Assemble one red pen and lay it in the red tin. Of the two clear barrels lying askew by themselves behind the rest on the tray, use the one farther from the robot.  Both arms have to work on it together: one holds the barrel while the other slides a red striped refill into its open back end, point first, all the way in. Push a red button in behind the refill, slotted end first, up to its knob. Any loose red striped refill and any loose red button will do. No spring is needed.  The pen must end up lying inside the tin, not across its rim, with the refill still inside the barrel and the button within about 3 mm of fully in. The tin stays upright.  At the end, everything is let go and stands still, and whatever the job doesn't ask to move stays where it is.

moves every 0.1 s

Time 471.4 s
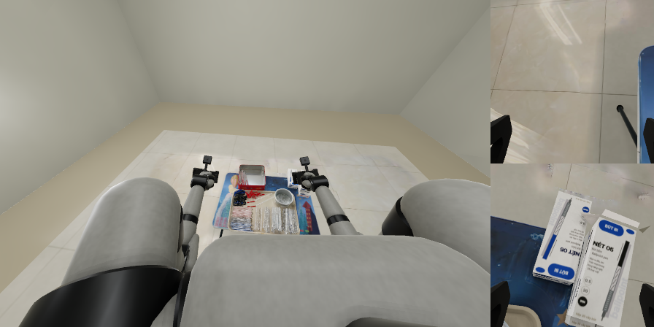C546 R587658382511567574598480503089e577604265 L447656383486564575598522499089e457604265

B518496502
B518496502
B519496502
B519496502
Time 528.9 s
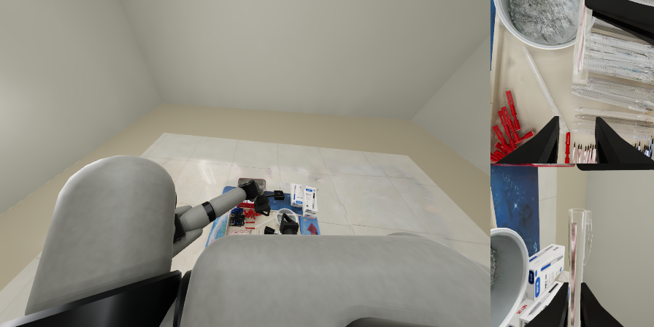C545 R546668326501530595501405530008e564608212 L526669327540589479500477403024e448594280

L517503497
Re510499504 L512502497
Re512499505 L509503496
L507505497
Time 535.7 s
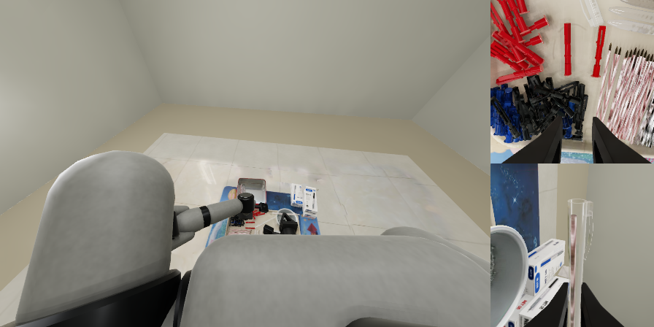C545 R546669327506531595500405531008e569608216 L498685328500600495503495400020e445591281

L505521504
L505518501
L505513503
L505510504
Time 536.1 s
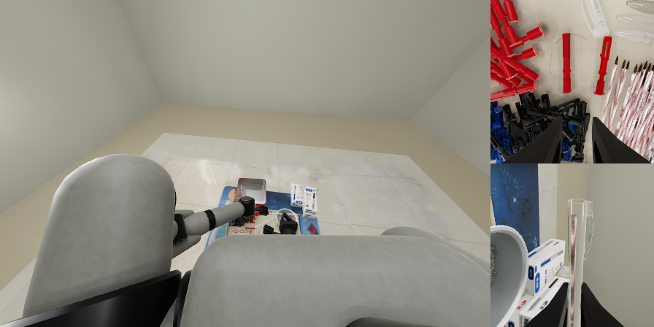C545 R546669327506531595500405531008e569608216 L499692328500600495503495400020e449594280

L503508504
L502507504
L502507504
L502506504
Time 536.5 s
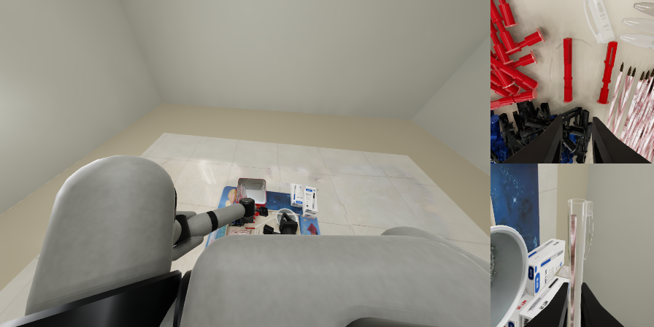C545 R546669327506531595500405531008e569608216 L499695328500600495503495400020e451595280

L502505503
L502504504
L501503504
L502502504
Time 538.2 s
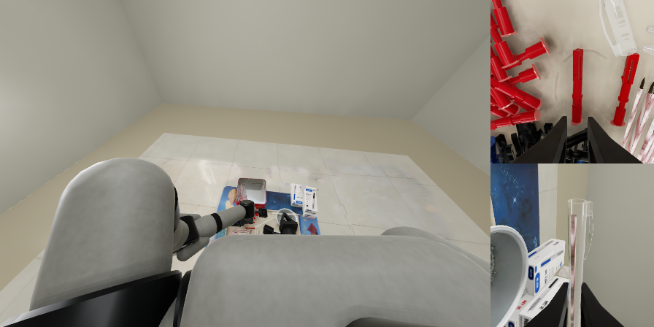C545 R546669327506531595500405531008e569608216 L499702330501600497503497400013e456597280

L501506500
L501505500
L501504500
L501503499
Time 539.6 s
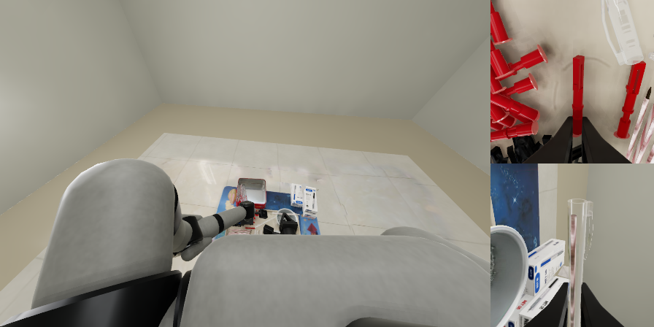C545 R546669327506531595500405531008e569608216 L500704330501600497503497400006e458598280

hold
hold
L500492500
L500484500
L498467500
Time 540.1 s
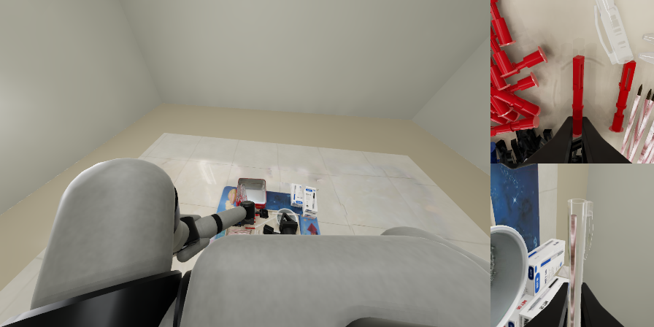C545 R546669327506531595500405531008e569608216 L501700329501600498502498400006e455596279

L496453502
L496445503
L495445501
L509451495499496501500
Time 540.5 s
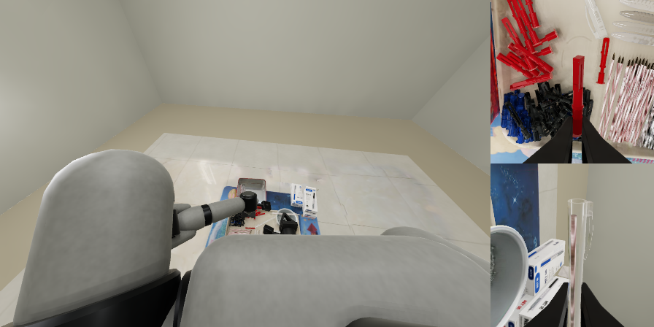C545 R546669327506531595500405531008e569608216 L501679329501600498503498400006e446589282

L521456491499494501500
L528474491499496499500
L526489496
L516499496
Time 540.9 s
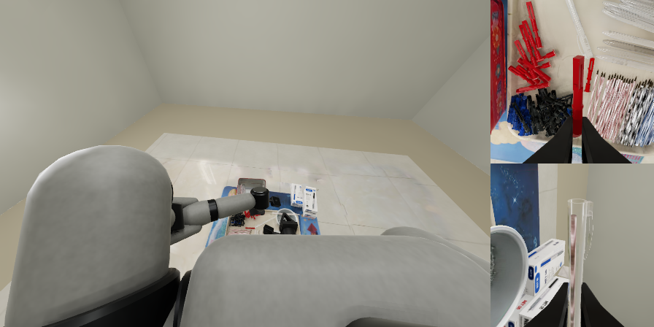C545 R546669327506531595500405531008e569608216 L511670327502600498508498400006e448588285

L511500496
L511499498
L510499498
L508500497
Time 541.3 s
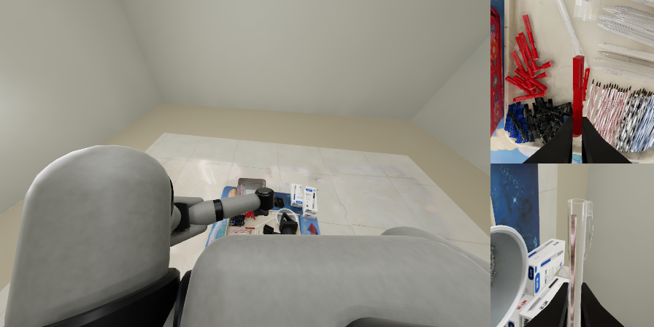C545 R546669327506531595500405531008e569608216 L515670326502600498508498400006e451588286

L508499497
L507499498
L507499498499499501500
L504500499
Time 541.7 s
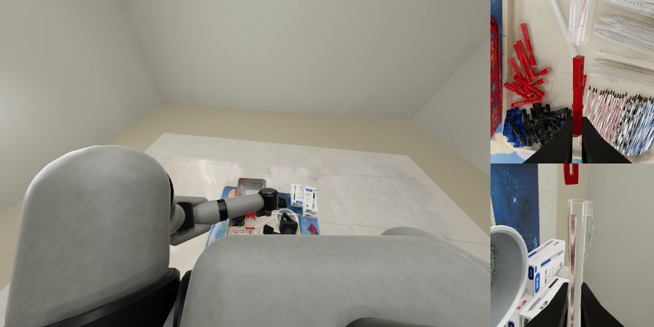C545 R546669327506531595500405531008e569608216 L517670326501600497508497400006e454589287

L502499499
hold
hold
hold
L501497501
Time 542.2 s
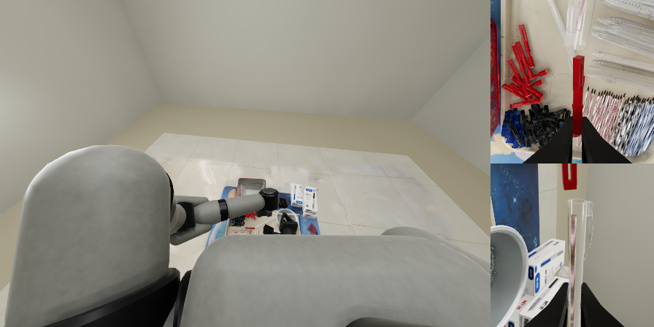C545 R546669327506531595500405531008e569608216 L518670326501600497509497400006e454589287

L505495503
L505496503
L505499500
L502500498
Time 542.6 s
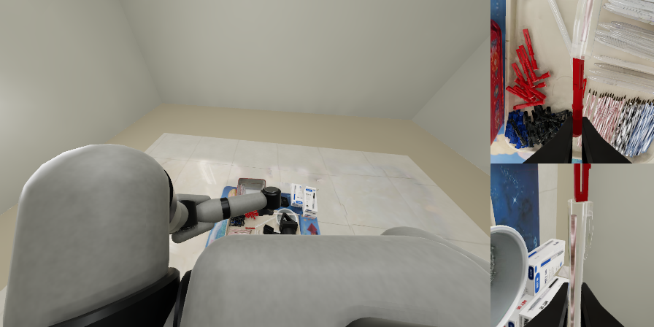C545 R546669327506531595500405531008e569608216 L519669326501600497509497400006e456589288

L501500498
L502500498
L501500498
L502500497
L502500498
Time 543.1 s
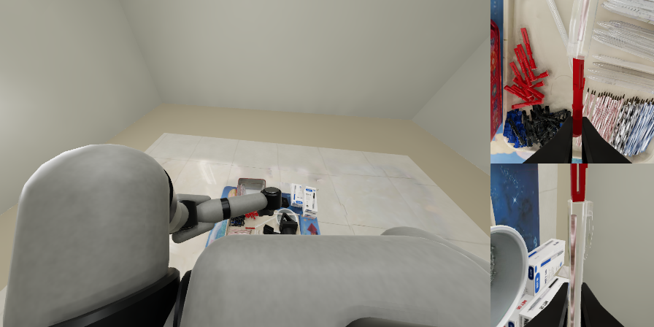C545 R546669327506531595500405531008e569608216 L519669326500600497509497400006e456589288

L503500500
L503499500
L503499500
L502500500
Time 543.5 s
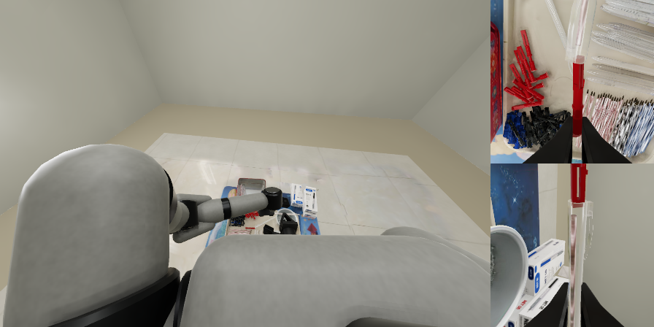C545 R546669327506531595500405531008e569608216 L520669326501600497509497400006e456589288

L502500500
L502499500
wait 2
L502501501500503500500
L502501502500506500500
L504501502500507499500
L504501503500507500500
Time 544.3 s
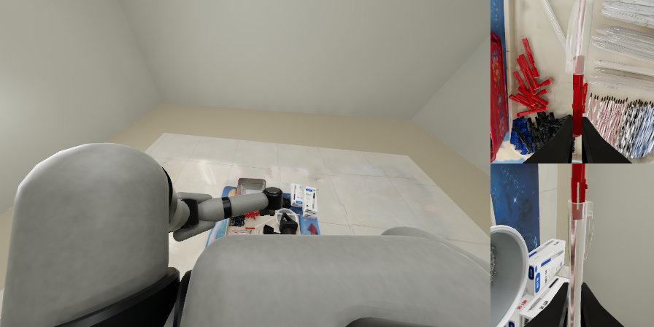C545 R546669327506531595500405531008e569608216 L521669327501600497502497400006e457588289

L505501502500507500500
L506501502500505500500
L504501501500503500500
L505500500
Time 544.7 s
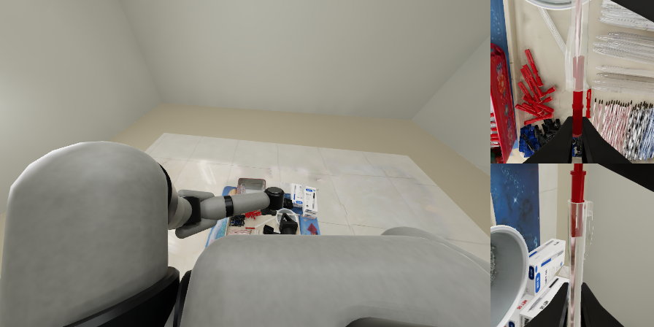C545 R546669327506531595500405531008e569608216 L524669327501600497496497400006e458587290

L506500500
L505500500
L505501500
L506501500
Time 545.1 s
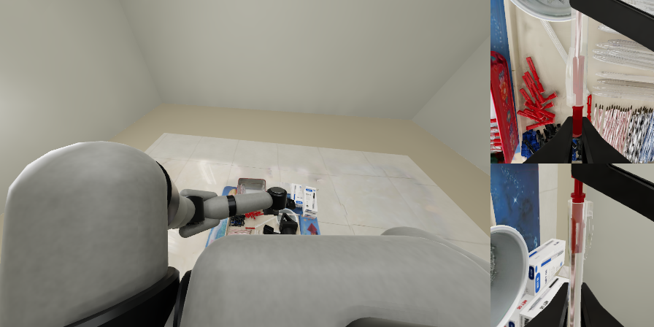C545 R546669327506531595500405531008e569608216 L527669327501600497496498400006e460587291

L505501499
L505500499
L506500499
L506500499
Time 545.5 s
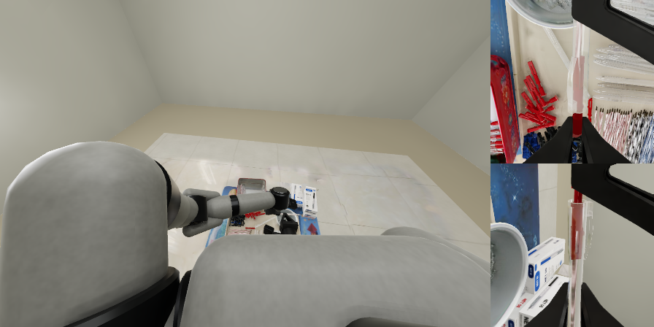C545 R547669327507531595500405531008e569608216 L528669327501600498496498400006e462587291

L504500499
L502500499
L502500499
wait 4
L501500499499500500514
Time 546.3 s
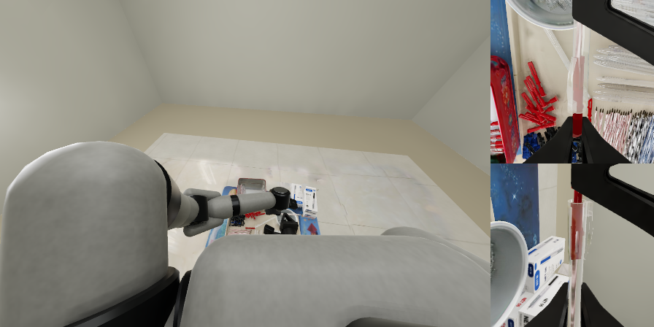C545 R547669327507531595500405531008e569608216 L528669327501600498496498400008e463587291

L501500499499501500510
L499500500500500500505
L496502500
L496502501
L496501501
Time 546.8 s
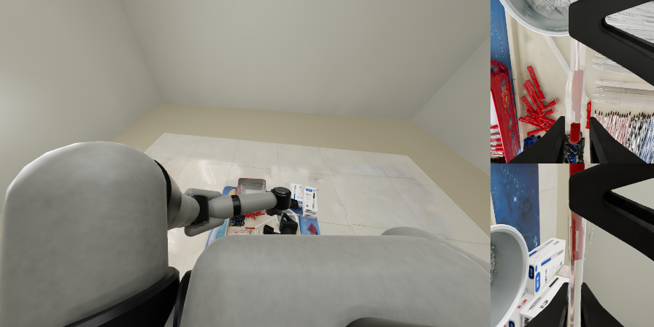C545 R546669327506531595500405531008e569608216 L529669327501600497495497400016e462587291

L493494501
L490488501
L478488502
L468492502
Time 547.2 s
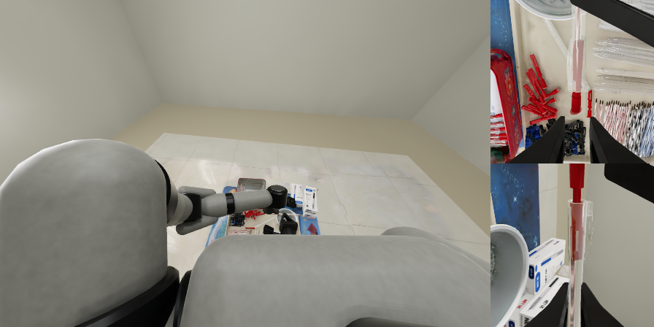C545 R546669327506531595500405531008e569608216 L524665327502600498495498400016e457585291

L469498501
L469499503
L470496503
L463497504
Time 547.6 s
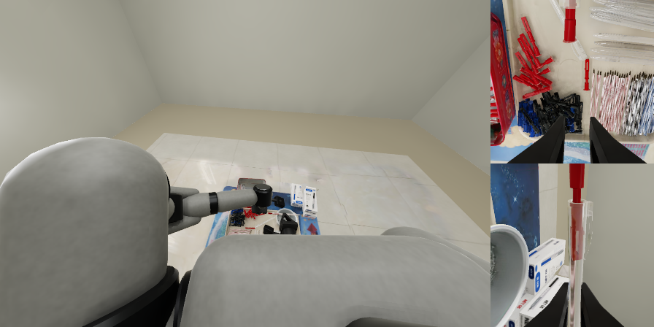C545 R546669327506531595500405531008e569608216 L511665327501600496495496400016e446582289

R500501505494500501500e509499505 L461499503
R499501510489500503500e514498508 L462497504
R499498514489500503500 L463497504
R500498515489500503500 L463497505
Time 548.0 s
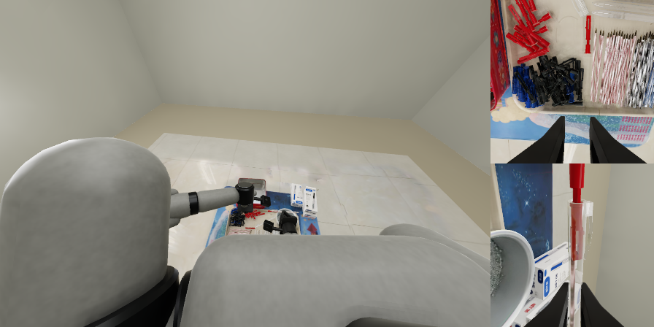C545 R546669331504544590503410544008e573607219 L496664328501600496495496400016e435577285

R498501512487500504500 L463497503
R498500512488500503500 L464497504
R499499513488500503500e514499517 L463498504
R499500513487500504500e514499519 L463498503
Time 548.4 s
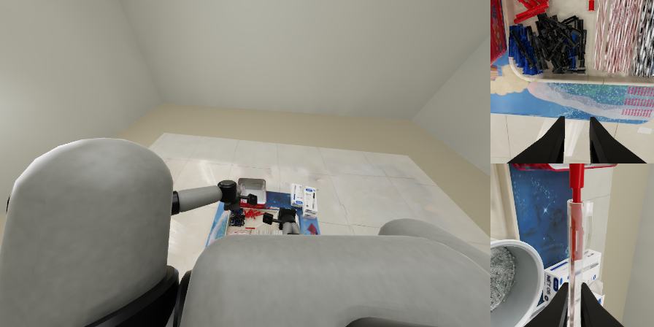C545 R545670335502560580507420560008e576607224 L482663329500600497495497400016e426571281

R500498514488500503500 L464498502
R500498514488500503500 L464498501
R497499513488500504500 L464498501
R497499513488500504500 L464499500
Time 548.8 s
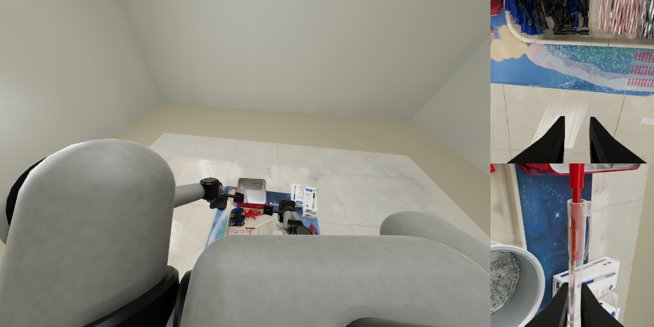C545 R545671340499574568510433573008e579608231 L467662330500600497495497400016e420565276

R497499516486500504500 L479500500
R497498519483500505500 L494501499
R496497522483501505500 L504501499
R497498521483502505500 L504501499
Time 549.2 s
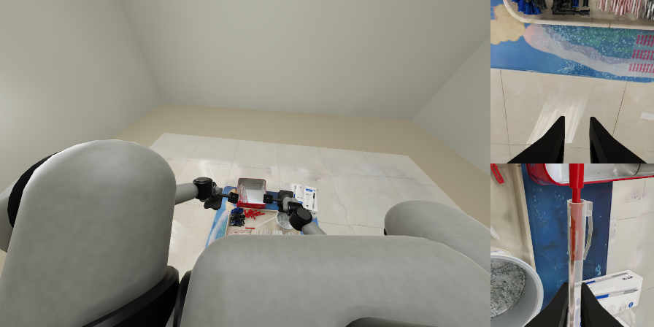C545 R544671346493588548514454587008e579608242 L462662330499600497496497400016e418563275

R491499521486505505500 L503501499
R487499522489508504500 L503500500
R477500521493513504500 L503500500
R471500521497516503500
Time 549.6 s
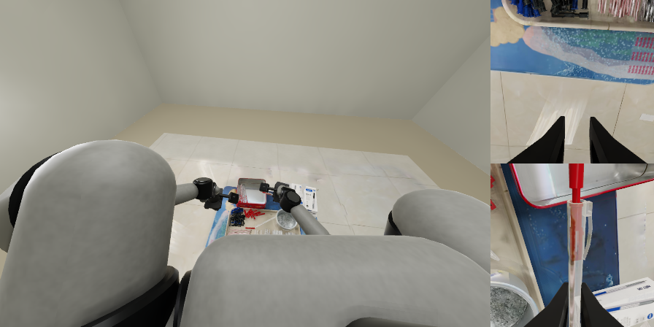C545 R539672354495593536530467590008e570609255 L463662330500600497496497400016e418563275

R466500521498518503500
R466500522499519502500
R466497525500519502500
R465497525500518502500e451488534
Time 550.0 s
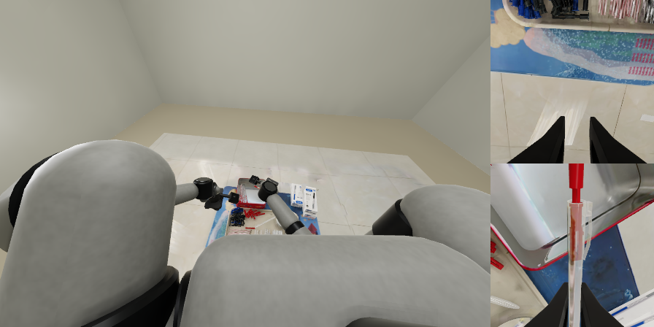C545 R526674361502594533553471580008e550609266 L463662330500600497495497400016e418563275

R469497524500517502500
R476496521500515502500
R480497516500513502500
R486497508500507502500
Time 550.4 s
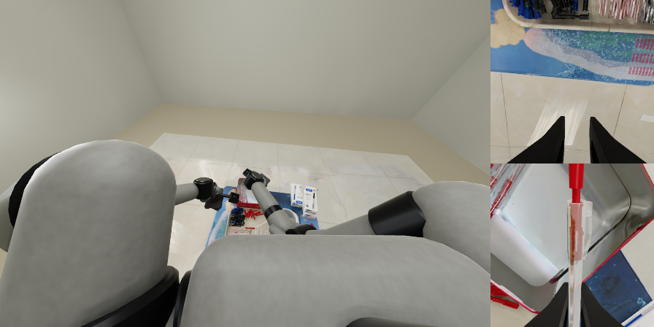C545 R518674368506595532568473568008e535602277 L463662330500600497495497400016e418563275

R489498506500506501500
R492500507499507500500
R489500506499506501500
R489495509501505501500
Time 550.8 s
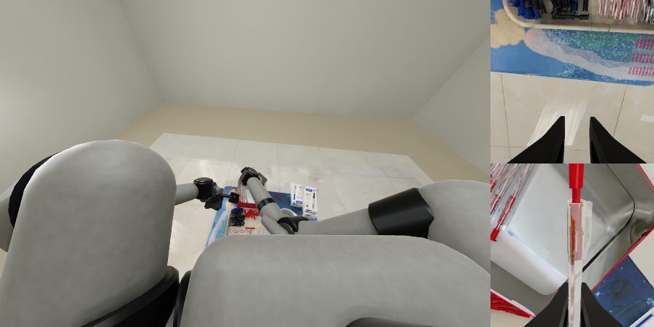C545 R515674370509595530573473563008e529598282 L463662330500600497495497400016e418563275

R492497507500505501500
R492499505500504501500
R492498507501504501500
R491498507501504501500e498484518
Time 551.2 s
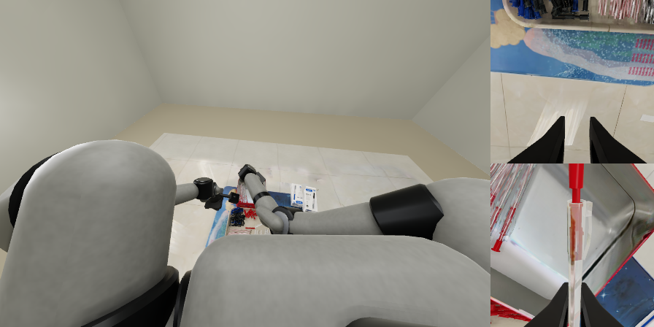C545 R512675371510595529578475558008e526593286 L463662330500600497495497400016e418563275

R493497505e503489514
R500496505
R504498503
R502501499
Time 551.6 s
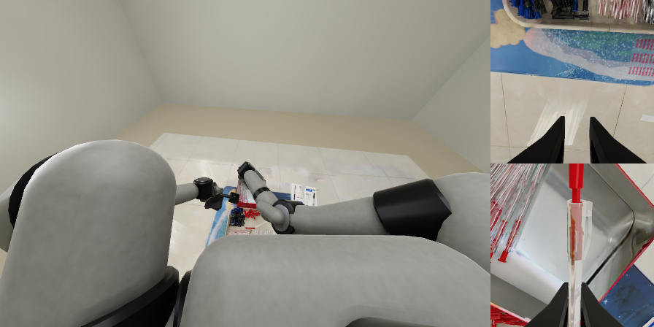C545 R510674373509595530578474557008e526590289 L463662330500600497495497400016e418563275

hold
hold
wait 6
R502515501498501498500
R504528499
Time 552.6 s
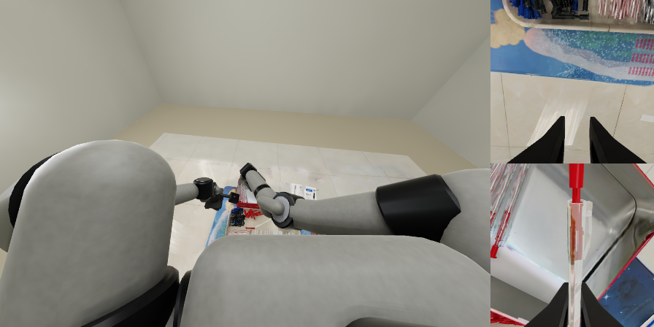C545 R515679371513596526579474555008e526587293 L464662330501600497495497400016e418563275

R492516503497499499500e490490520
R485505510e488506510 L496502501
R493514511e490518504 L493504500
R494519503499500501500 L496502497
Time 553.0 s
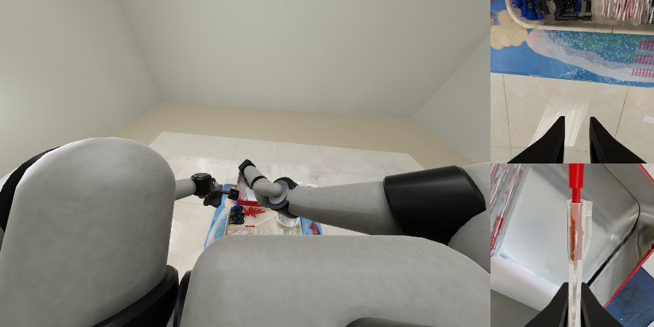C545 R515671371515595526578473556008e525576294 L465650327501600498495498400016e418554271

R496529498496501500500 L501498499
R498526499497501499500 L499497501
R496526501 L499498500
R494525501 L500497499
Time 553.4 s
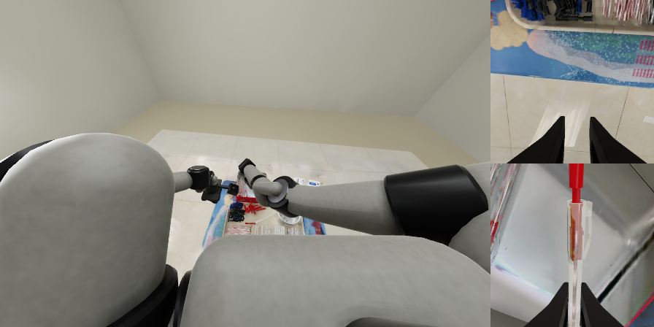C546 R515672375516596524579473555008e525577299 L465643332501600498495498400016e416550275

R495524500 L501496499
R496521499 L500496499
R496517500 L499496499
R496511499 L500494499
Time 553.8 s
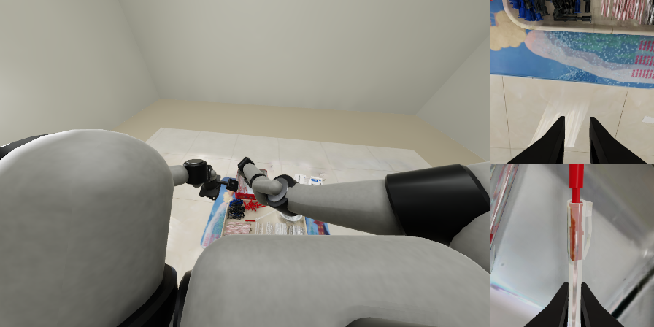C545 R518670373517596524579473555008e527576297 L467636329501600497495498400016e417546272

R496509499 L501493500
R496508499 L501493499
R496509499 L501495500
R496508499 L500497500
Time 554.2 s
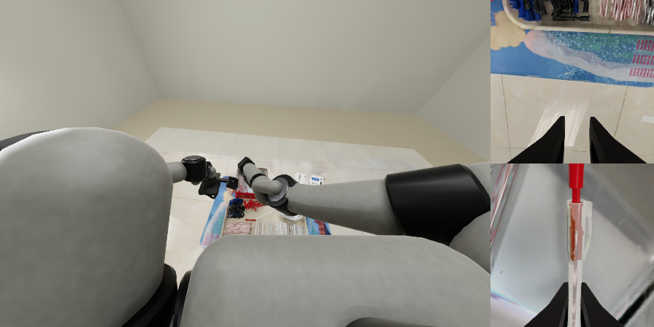C545 R522670374517596524579473555008e531576298 L471632330501600497495497400016e421543272

R496509499 L500499500
R496506499
R497505498
R497504498
